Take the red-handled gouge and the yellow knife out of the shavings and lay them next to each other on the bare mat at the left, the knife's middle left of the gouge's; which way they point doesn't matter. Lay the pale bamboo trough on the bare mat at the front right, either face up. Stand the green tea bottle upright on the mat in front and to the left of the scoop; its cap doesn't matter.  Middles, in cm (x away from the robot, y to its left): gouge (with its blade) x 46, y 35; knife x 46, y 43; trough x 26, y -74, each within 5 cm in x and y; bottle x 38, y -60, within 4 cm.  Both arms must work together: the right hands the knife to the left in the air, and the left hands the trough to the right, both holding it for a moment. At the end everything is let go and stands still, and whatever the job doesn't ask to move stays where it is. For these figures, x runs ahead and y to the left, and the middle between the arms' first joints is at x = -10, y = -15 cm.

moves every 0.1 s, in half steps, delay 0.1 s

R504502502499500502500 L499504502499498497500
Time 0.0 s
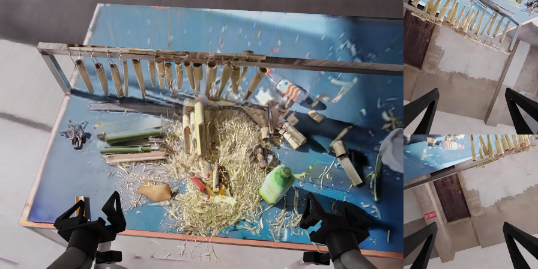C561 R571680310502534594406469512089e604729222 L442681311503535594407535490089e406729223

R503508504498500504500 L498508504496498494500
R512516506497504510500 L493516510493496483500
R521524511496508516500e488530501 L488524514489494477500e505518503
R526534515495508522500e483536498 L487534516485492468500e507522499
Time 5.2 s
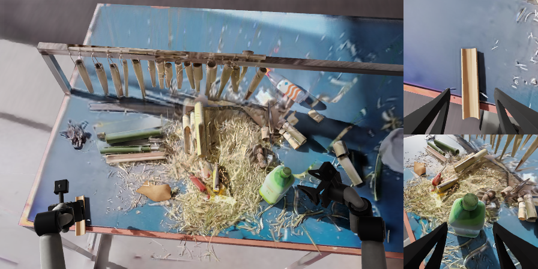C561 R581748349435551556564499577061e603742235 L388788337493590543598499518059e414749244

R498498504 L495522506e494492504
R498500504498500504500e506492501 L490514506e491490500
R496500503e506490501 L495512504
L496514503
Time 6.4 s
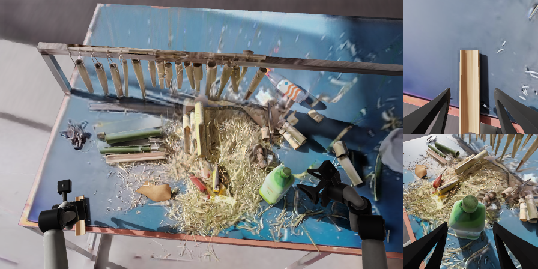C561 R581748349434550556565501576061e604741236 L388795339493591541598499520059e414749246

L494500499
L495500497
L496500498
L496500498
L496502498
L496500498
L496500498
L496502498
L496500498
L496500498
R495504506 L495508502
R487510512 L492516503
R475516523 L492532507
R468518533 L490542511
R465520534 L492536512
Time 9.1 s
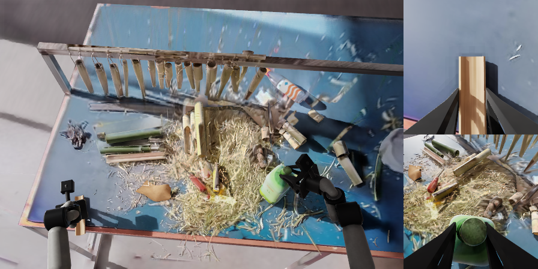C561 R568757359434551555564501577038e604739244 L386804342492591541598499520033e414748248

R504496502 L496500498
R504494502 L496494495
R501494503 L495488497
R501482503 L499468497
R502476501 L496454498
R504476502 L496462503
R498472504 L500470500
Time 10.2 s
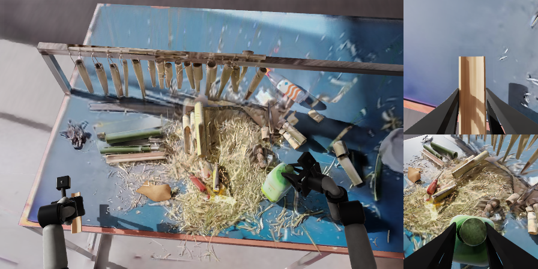C561 R569754359434550555565502576038e605738244 L386794342492591541598499520033e413747249

R501480503 L498480499
R501484503 L497486501
R499484502 L498486499
R498482504 L498484499
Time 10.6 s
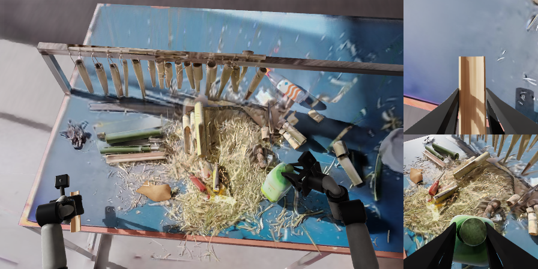C561 R569753359434551555565502576038e605737244 L386791342492591541598499520033e413747250

R498480504 L498480499
R499482502 L500484500
R501484503 L500490500
R501486503 L500496500
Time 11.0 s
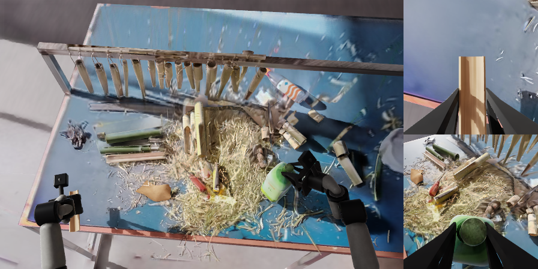C561 R569752359434550555565501576037e605737244 L386789342492591541598500520033e413747250

R499488502 L498496499
R499488502 L498496499
R499488502 L498496499
R499490502 L498496499
R499494502
hold
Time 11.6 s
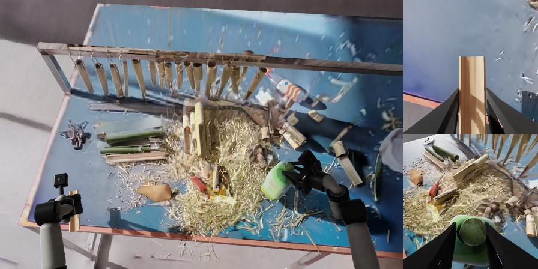C561 R569750359434550556565500576037e605737245 L386789342492591541598500520033e413747250

hold
hold
hold
hold
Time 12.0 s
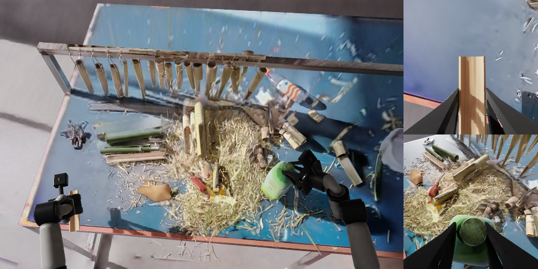C561 R569750359434550556565500576037e605737245 L386789342492591541598499520033e413747250

hold
R506500501 L504498500503502499490
R513498502500502500490 L509496500
R532500503500506500490 L520494501507508499490
R546502503499506502490 L532498498508512497490
R560508501497506501490 L544496498512518495490
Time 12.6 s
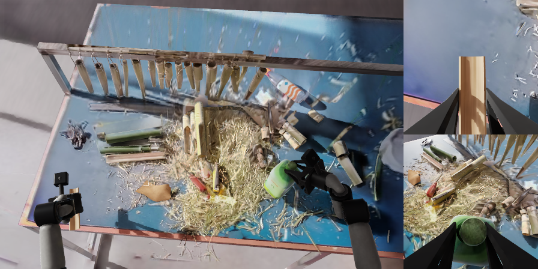C561 R574749360435550558567499575037e606736244 L389786343494589546599499516033e412747247

R564510501497506501490 L549492500516522495490
R572508503498508499490 L553490498518522496490
R570506504500508500490 L558494496516522495490
R570506504500508500490 L558494496516524495490e487488455
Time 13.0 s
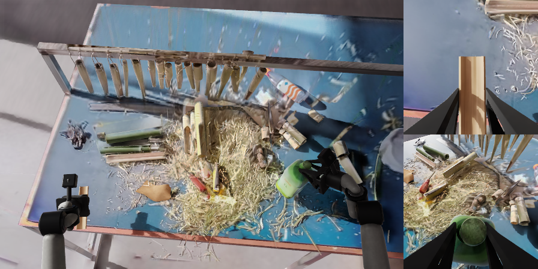C561 R586749361438549561570500571037e606736244 L399782343504582557600495500033e411747239

R571508502498508499490 L557490498516524495490e486484457
R571506502498508499490 L554490496515524497490
R570504504501506498490 L558492496515524497490
R570500504501506498490 L558494496515524497490
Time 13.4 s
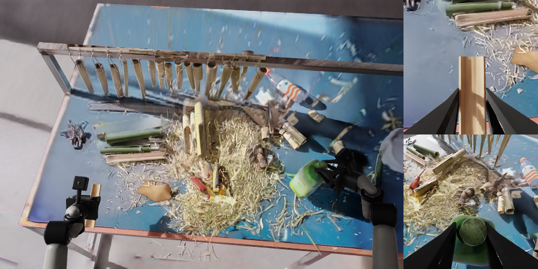C561 R600750362441549564573501568037e607734244 L410779343517574565598493483033e410745232

R572498505499508497490 L555490497515524497490
R563504503498506499490 L551488497517522497490
R556508504500506500490 L553488498517522497490
R535522502 L555490497518524496490
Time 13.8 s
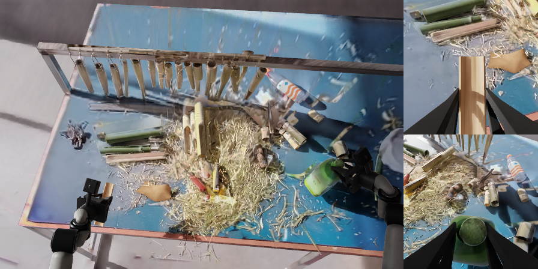C561 R613750363444549567577500564037e608732245 L422775344530565570594493467033e411745226

R518532500 L554490496517524497490
R505532498 L551488497517522497490
R505528498 L555488497517522497490
R503520499 L555488499517524497490e495490488
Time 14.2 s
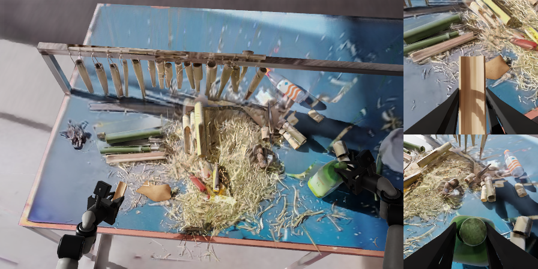C561 R614754363445550567577500564037e608732246 L431772344541556572588496453033e411745223

R503516499 L555488497517524497490e493488492
R503510499 L556492495515524497490
R504508500 L560492492516524495490
R504506500500500500526 L559492494515524497490
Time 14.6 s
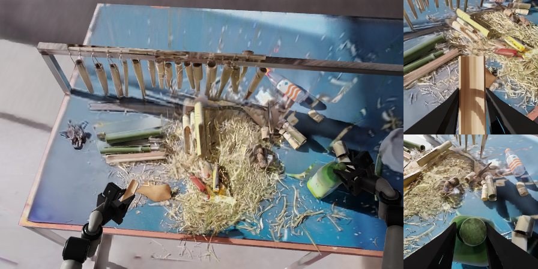C561 R614756363444550566577500564037e607733246 L443767344555544571579502438033e410744222

R503506499500500500526 L558490496517524497490
R503506499500500500523 L558488496517526497490
R502510496497502501506 L557486498517526497490
R505506494 L556484500517524497490
